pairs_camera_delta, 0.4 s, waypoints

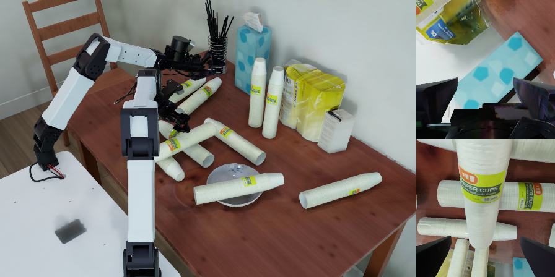R -92 -43 1380, 46 48 74, -63 -41 66, 80. L 36 -262 1599, 89 6 45, -45 26 85, 79. Camera 988, 0 -77 -64

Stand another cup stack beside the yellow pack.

R: position x=-17 y=+10 z=-12 rotation rx=-4.0 ry=+1.0 rz=+0.6 grip=-1 | L: position x=+0 y=-2 z=-6 rotation rx=+0.1 ry=+0.6 rz=+0.3 grip=+1
